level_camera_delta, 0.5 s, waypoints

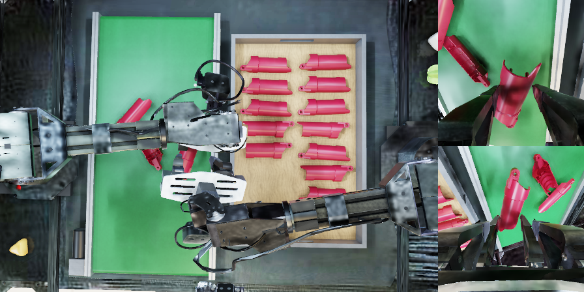R -65 712 -8, -24 87 43, -95 -31 9, 58. L -72 752 34, -33 94 -1, 94 33 -7, 35. Camera 885, -3 100 3, 100 3 0

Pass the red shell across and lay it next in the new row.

R501501501500500499501 L503492505500498497465
